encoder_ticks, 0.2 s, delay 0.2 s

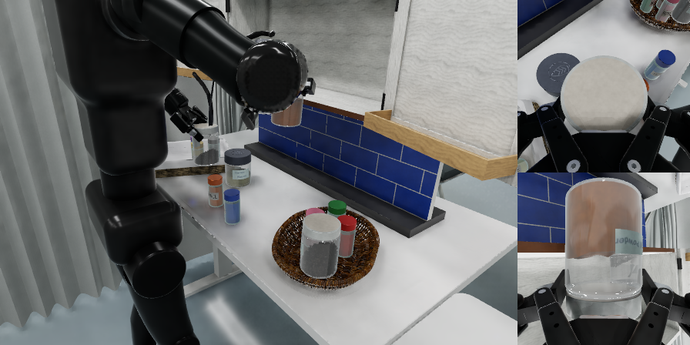R joints 27 -50 46 125 72 -21 19, 384 -108 337, 71 58 -40, -61 79 5, 81. L joints -16 56 -35 -127 -58 24 -13, 252 112 181, 42 -59 -69, -76 -64 8, 81. Camera -215 -819 519, 53 75 -41, 82 -58 0
2360,1481,2570,3469,2867,1805,2263,81,1868,2684,1648,609,1383,2325,1902,81

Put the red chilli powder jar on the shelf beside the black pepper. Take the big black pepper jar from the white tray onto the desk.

2602,1590,2612,3380,3024,1616,2316,40,1641,2331,1733,816,1365,2471,1816,39
